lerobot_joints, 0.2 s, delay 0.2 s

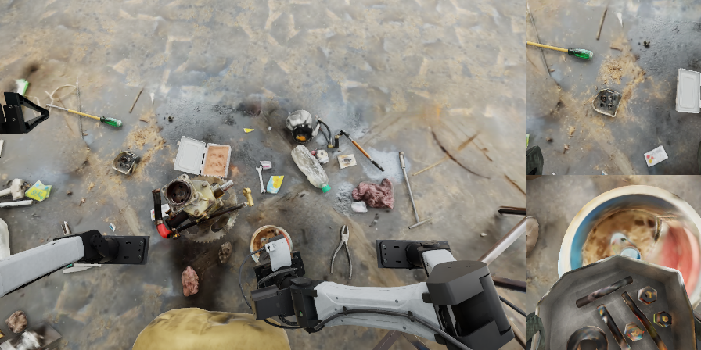R joints 102 118 75 -35 20 82, -24 -32 129, 31 25 -92, 32 -94 -14, 85. L joints 12 76 98 -84 6 11, 274 485 440, 47 0 -88, 0 -100 0, 98. Camera 60 6 850, 24 0 -97, 2 -100 1
{"right_j1.pos": 101.7, "right_j2.pos": 118.4, "right_j3.pos": 75.0, "right_j4.pos": -35.2, "right_j5.pos": 20.4, "right_j6.pos": 82.0, "right_grip.pos": 87, "left_j1.pos": 11.8, "left_j2.pos": 76.5, "left_j3.pos": 98.4, "left_j4.pos": -84.1, "left_j5.pos": 5.8, "left_j6.pos": 10.7, "left_grip.pos": 100}

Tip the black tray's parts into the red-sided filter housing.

{"right_j1.pos": 97.4, "right_j2.pos": 117.5, "right_j3.pos": 77.2, "right_j4.pos": -36.1, "right_j5.pos": 4.4, "right_j6.pos": 85.7, "right_grip.pos": 71, "left_j1.pos": 11.8, "left_j2.pos": 76.5, "left_j3.pos": 98.4, "left_j4.pos": -84.1, "left_j5.pos": 5.8, "left_j6.pos": 10.7, "left_grip.pos": 100}
